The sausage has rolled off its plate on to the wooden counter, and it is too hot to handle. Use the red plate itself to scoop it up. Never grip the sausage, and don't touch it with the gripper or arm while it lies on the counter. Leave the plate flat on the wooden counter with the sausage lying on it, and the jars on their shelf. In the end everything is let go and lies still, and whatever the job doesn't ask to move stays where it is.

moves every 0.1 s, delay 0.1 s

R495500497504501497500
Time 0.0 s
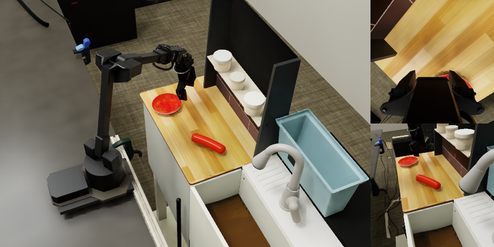C546 R501744519514598511534484593056

R490495498510502495500
R485494494512502493492
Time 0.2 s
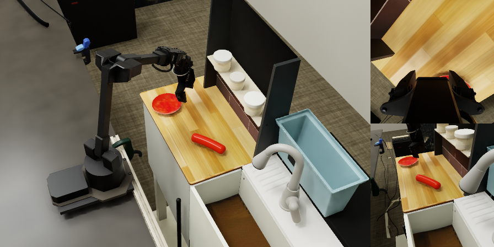C546 R499745517516598513534482592056

R483490494516504491492
R480491493516503492490
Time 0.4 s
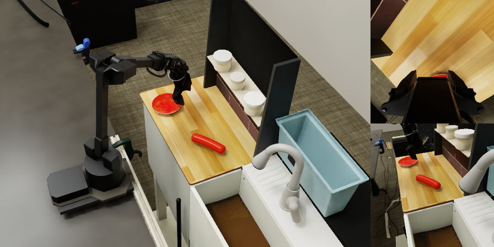C546 R498745515523595522536470588049

R479491494516502492494
R479492495517502493493
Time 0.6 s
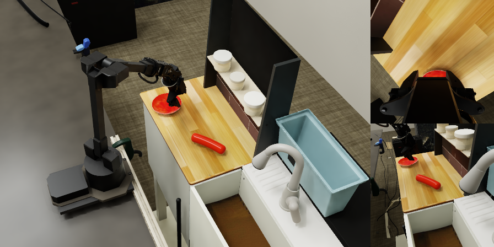C546 R493744512530589533535457583043

R479492494517501493495
R479492494517501494493
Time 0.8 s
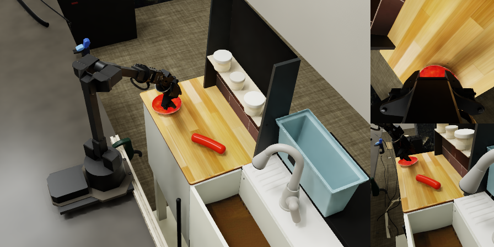C546 R491744511534585539534450580040

R479492494517501494495
R480495495517501495493
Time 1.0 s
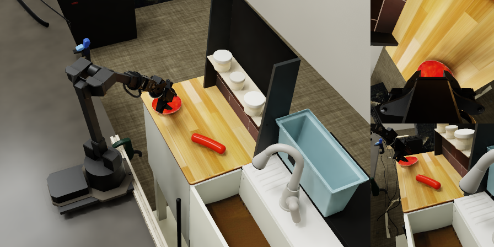C546 R487744509538579548533440573035

R482499496515499495495
R486500497511499497500
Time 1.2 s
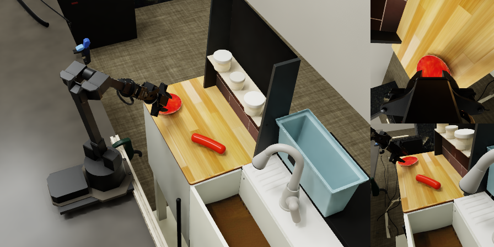C546 R484745507541572556529431566031

R489500499509499499495
R491499501508500499495
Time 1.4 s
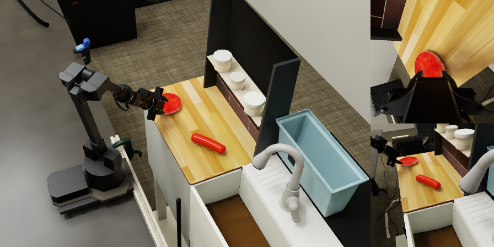C546 R483745506542569559529428563029

R492500501507499499500
R492501501506499499500
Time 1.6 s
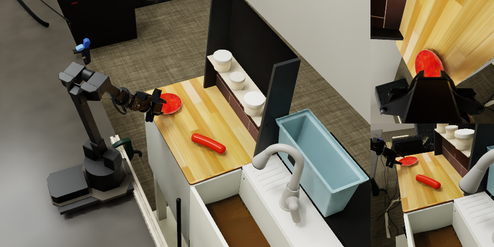C546 R481745506543565563528424559026

R493501501506499499500
R493502501506499500500
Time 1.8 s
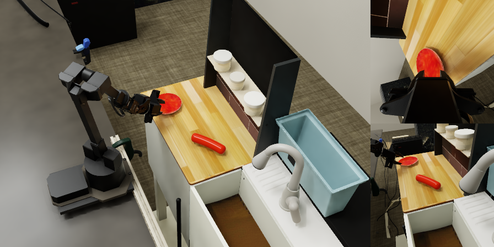C546 R480746506544562565526422557026

R494503501505499500500
R495500502503500500500
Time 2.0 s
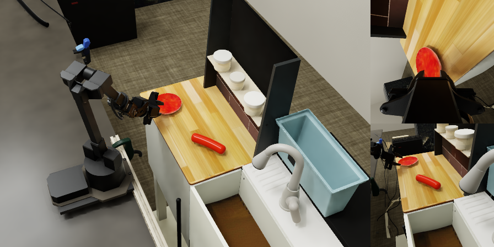C546 R480747505544560566526420555026

R496499503
R497497504
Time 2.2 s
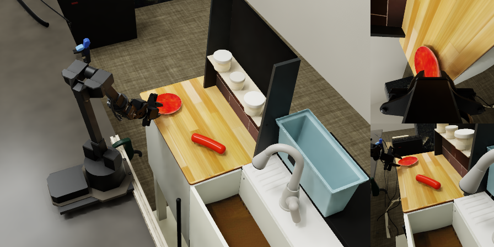C546 R479747505544560566527421555026

R499496504
R499496504
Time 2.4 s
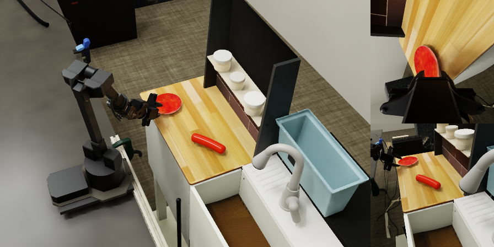C546 R479747505544561566527421555026

R499496504
R499497503
R500498502
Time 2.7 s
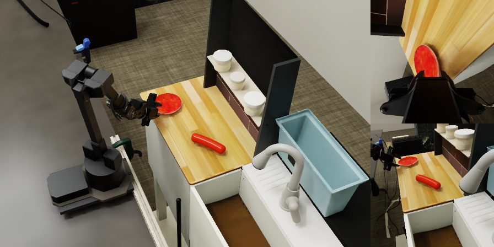C546 R479747505543561567527421555026

R500498502
hold
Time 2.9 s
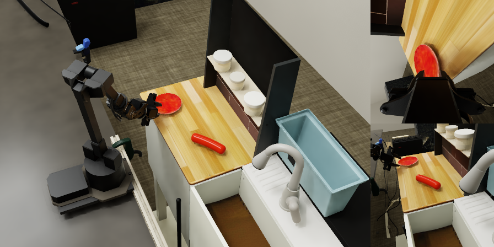C546 R478747505543561567527421555026

hold
hold
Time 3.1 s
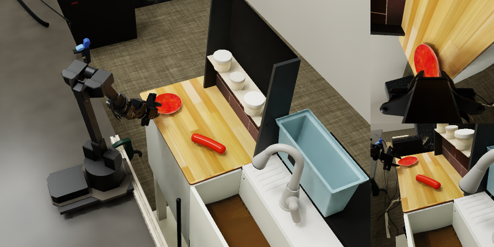C546 R478747505543561567527421555026

hold
R502503502
R504507503
R504509505
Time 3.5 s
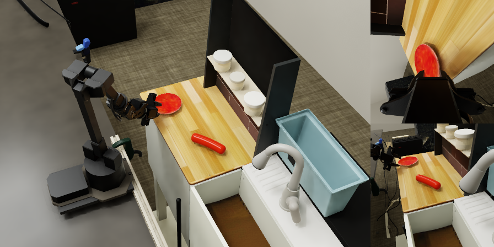C546 R479748506543560567527420554026

R504509505
R504506504
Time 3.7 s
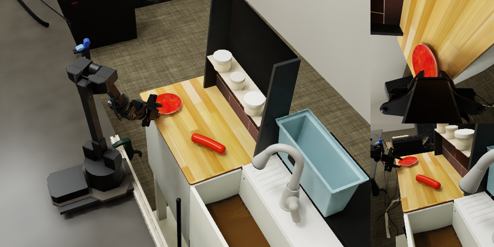C546 R479750507543561567527421555026

R504504504
R504504505
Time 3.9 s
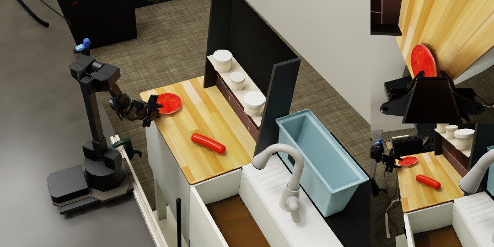C546 R480750508543560567527420554026

R503503504
R501504501500500500491
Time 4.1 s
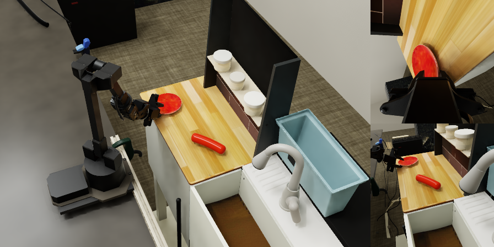C546 R480750508544560567526420554026

R501506499500500500491
R500508498499500500485
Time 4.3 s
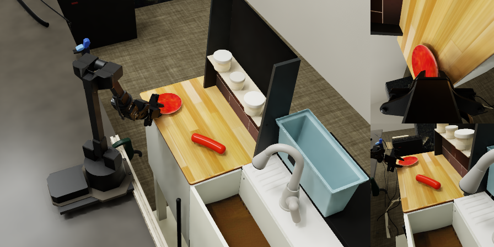C546 R480751509544559568526420554015

R500506498499500500490
R500504498499500500488
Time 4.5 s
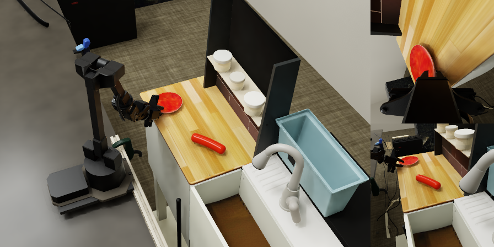C546 R480752509544559568526420553007

R501502499500500500493
R501502499499500501494
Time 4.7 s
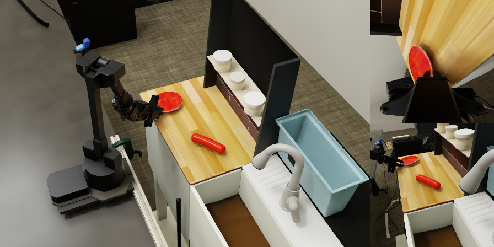C546 R480752509544559568526419553006

R501502499499500500495
R501502499500500500495
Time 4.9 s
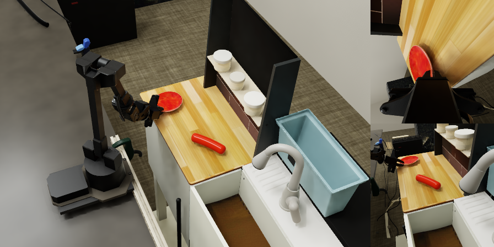C546 R480752509544558568526419553006

R500502499
R500502499
hold
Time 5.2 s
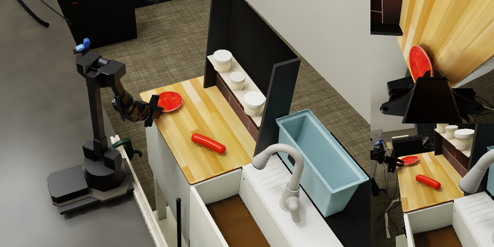C546 R480752509544558568526419553006

hold
R500491498
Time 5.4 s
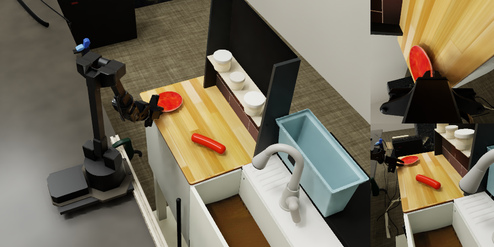C546 R480752509544558569525419552006

R500482497499501501495
R502474489497503501495
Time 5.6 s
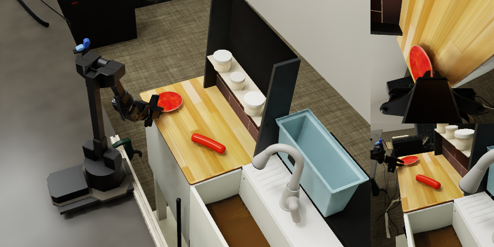C546 R480751508543561567527421555006

R505468482498504499495
R509470475499507498495
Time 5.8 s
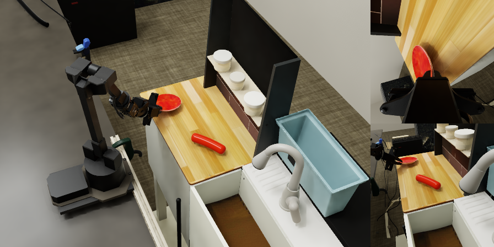C546 R480746505543565563530424558005

R512475469499510497495
R512479466498510497495
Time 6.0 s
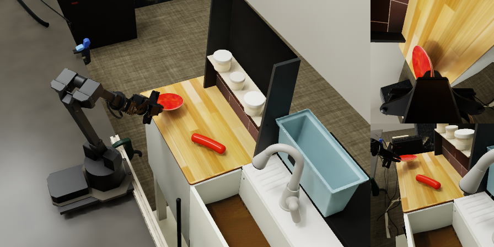C546 R482742499547566559531425559005

R509485478500507498495
R510487478499509498495
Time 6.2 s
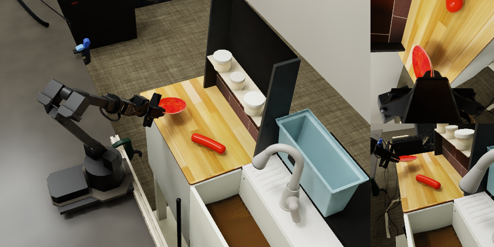C546 R484739493551567554535426558005

R511490470496511499495
R513488467496512498495
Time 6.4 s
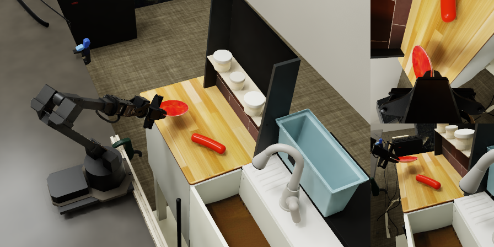C546 R485738486554569548539429559005

R513490466496514499495
R514492465495515500495
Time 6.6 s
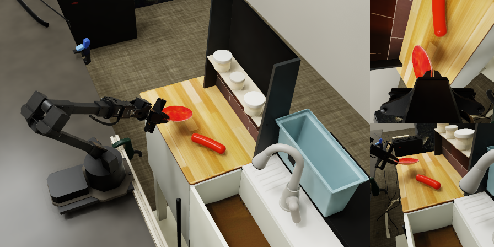C546 R487737482557571542544431558005

R512493472496512500495
R513493471495512500495
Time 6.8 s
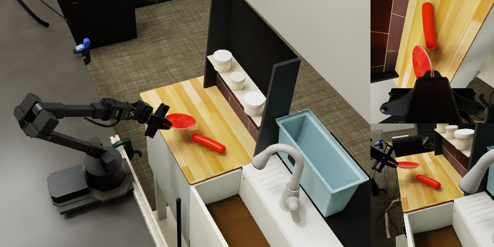C546 R489737474558575531551436558005

R513494467494514502495
R511493475497512501495
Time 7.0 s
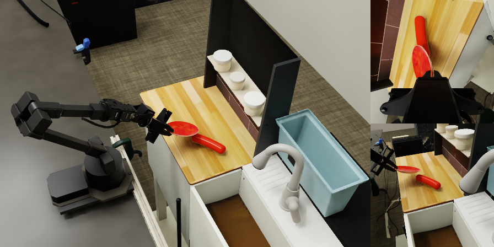C546 R490737469559577524556440557005

R511494479497510501495
R509496480496508503495
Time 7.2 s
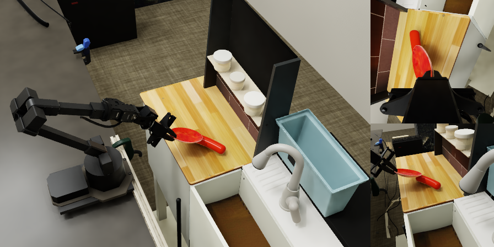C546 R493736464559579517561443555005

R509496481496508503495
R509500488497505502495
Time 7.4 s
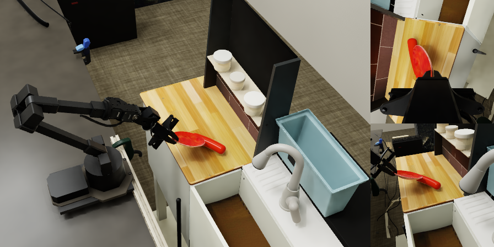C546 R494736461558581512565445553005

R509504493498502502495
R508505495498501502495
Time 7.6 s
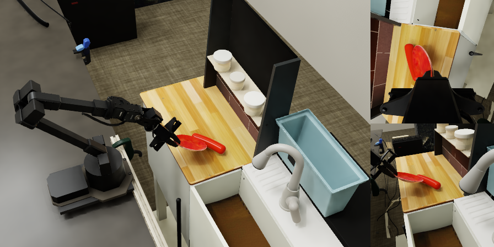C546 R495738459555583510566449555005

R507503496499502502495
R507503498
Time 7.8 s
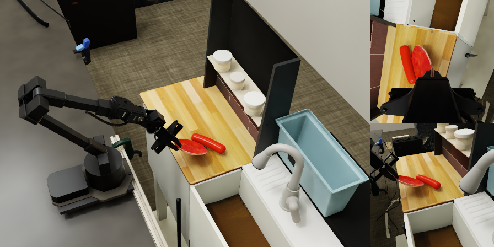C546 R495739458554584509568451555005

R507503498499501500495
R507503497499501501495
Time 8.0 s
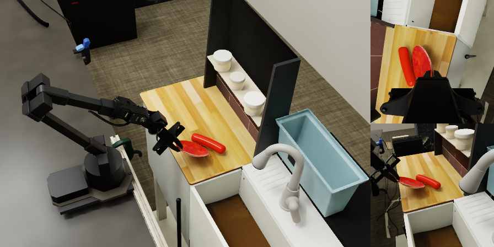C546 R496740458553585508569452555005

R506501498499501501495
R505499499
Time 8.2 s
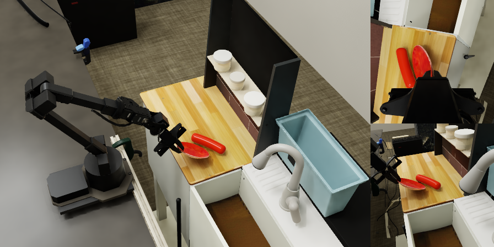C546 R497741458552585507569454555005

R503498500
R502497500
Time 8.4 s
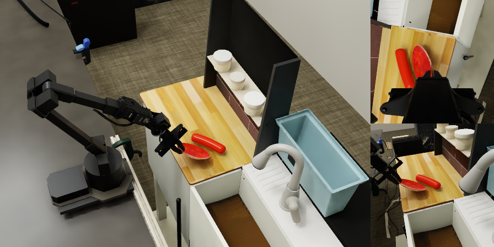C546 R497741457551586506569454555005

R502497500
R503497500
R502497500
R501498500
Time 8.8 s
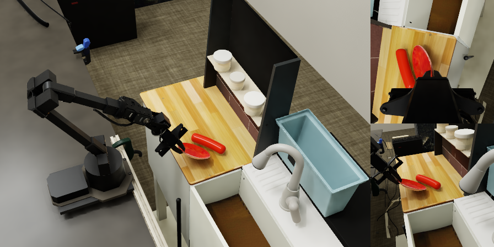C546 R497741458552585507569454555005

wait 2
R503504501502501499495
R505507503503503498495
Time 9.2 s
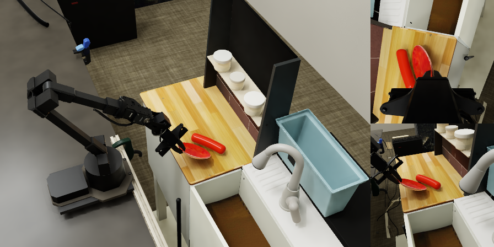C546 R499740458555583507569450553005

R506507507504503500495
R507506511503501502495
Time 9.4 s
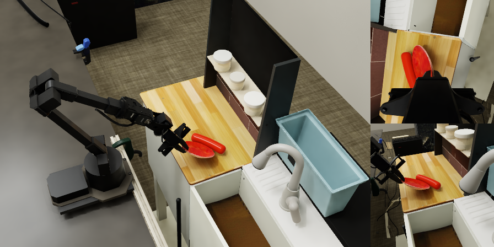C546 R501741458555583507571449549005

R510504518503499504495
R512501525503496504495
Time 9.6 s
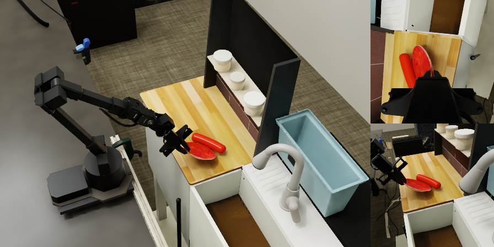C546 R503742461553584509572449548005

R512500527502495504495
R510502525502496504495
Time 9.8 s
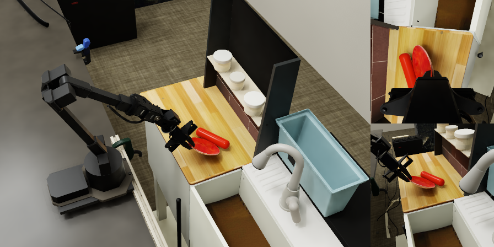C546 R506741464553584511571449548005

R505502517501497503495
R504502515501498503495
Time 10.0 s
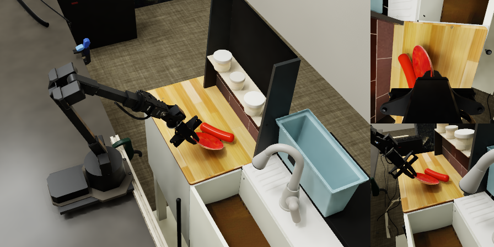C546 R508741468552585513571449548005

R506501516502499503495
R505502516502498503495
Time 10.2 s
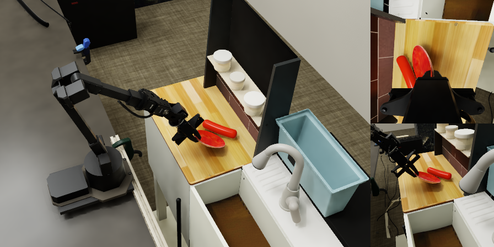C546 R510741470551585513571449548005

R501502511
R501502509
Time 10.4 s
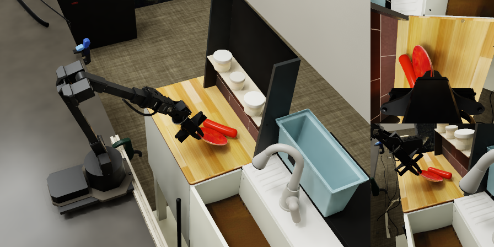C546 R511741472551585514572449548005

R502501510501499502495
R502501511
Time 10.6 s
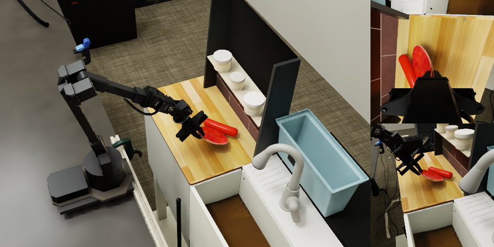C546 R512741473550585515572449547005

R501502511
R501502511501499502495
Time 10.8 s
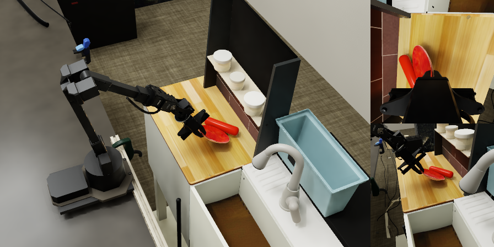C546 R513741474550585515573449546005

R501501511
R500501508
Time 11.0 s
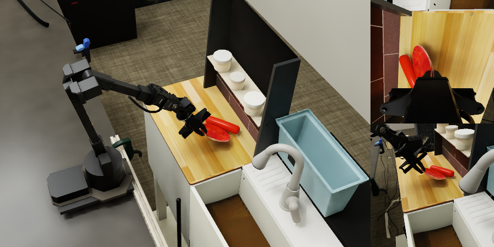C546 R513741475550585516573449545005

R498502506
R497502504
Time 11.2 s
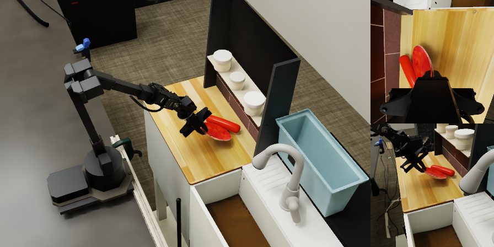C546 R514741475549585516573449545005

R497502504
R497502504
